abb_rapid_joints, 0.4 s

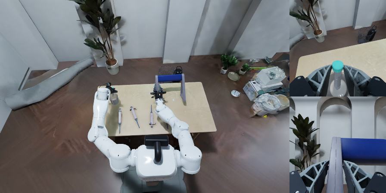R joints -35 -86 14 -33 55 -35 -28, 727 -43 206, 98 10 19, 10 -100 0, 25. L joints 39 -45 -60 -64 -39 52 -14, 667 383 227, 74 -8 -67, -16 -99 -6, 21. Camera -183 43 1381, 55 2 -83, 2 -100 -1
T_ROB_R: MoveAbsJ [-35.2,-86.1,13.8,-32.7,55.2,-34.6,-28.2], vmax, fine, tool0;
T_ROB_R: g_MoveTo 25.0;
T_ROB_L: MoveAbsJ [38.7,-45.4,-59.6,-63.9,-39.0,51.8,-14.4], vmax, fine, tool0;
T_ROB_L: g_MoveTo 20.7;

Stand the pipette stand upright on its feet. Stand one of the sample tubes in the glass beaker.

T_ROB_R: MoveAbsJ [-36.3,-83.5,13.0,-37.9,54.0,-34.0,-31.2], vmax, fine, tool0;
T_ROB_R: g_MoveTo 22.0;
T_ROB_L: MoveAbsJ [39.8,-49.4,-57.0,-56.3,-37.1,44.0,-14.8], vmax, fine, tool0;
T_ROB_L: g_MoveTo 17.7;
